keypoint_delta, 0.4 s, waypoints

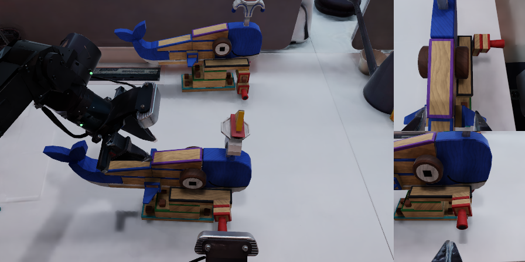R 43 526 193, 3 43 90, 100 0 -3, 0. L -80 478 363, 69 73 -1, -4 2 -100, 41. Camera 707, 1 77 64, 100 -1 0

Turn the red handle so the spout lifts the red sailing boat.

R526493469502502500502502500 L489489489502498501502501492
